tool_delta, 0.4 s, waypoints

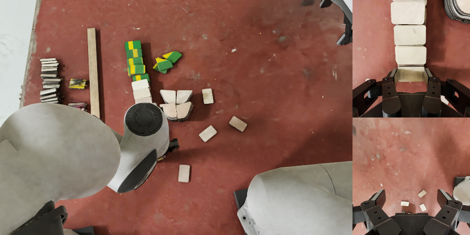R 323 609 401, 1 100 -2, 23 -2 -97, 85. L -61 930 191, 0 100 0, 98 1 22, 44. Camera 966, 0 95 31, 100 0 0

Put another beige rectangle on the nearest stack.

R500500500500500500500 L504501504500500500460
